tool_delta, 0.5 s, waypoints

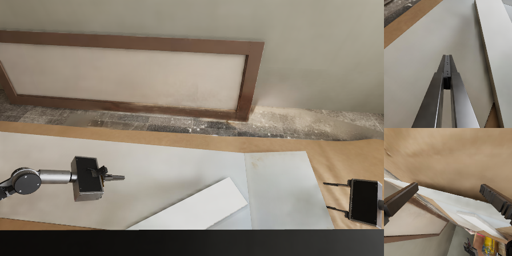R 583 798 312, -50 72 49, -34 35 -87, 92. L -296 702 346, 63 70 33, 47 0 -88, 0. Base. Camera 865, 0 75 66, 100 0 0

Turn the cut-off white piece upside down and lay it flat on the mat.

R471487482503491503501 L499500500500500500500 B500500499
